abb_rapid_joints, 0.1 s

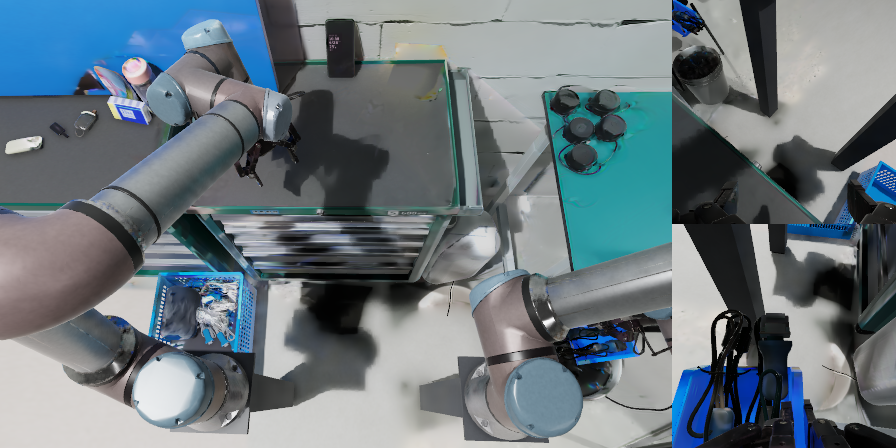R joints 10 -45 127 -149 -90 1, 191 -625 -193, -6 36 -93, 99 16 0, 10. L joints 70 -80 105 -100 -113 -54, 443 168 160, -37 -28 -89, -62 79 0, 87. Camera -4 -5 954, 38 5 -92, 2 -100 -5
T_ROB_R: MoveAbsJ [9.8,-45.4,126.5,-149.0,-89.5,1.2], vmax, fine, tool0;
T_ROB_R: g_MoveTo 10.4;
T_ROB_L: MoveAbsJ [70.0,-79.5,105.3,-100.0,-113.2,-54.3], vmax, fine, tool0;
T_ROB_L: g_MoveTo 87.4;

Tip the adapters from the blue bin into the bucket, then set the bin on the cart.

T_ROB_R: MoveAbsJ [6.4,-30.7,115.5,-154.8,-88.9,3.7], vmax, fine, tool0;
T_ROB_R: g_MoveTo 0.0;
T_ROB_L: g_MoveTo 87.6;
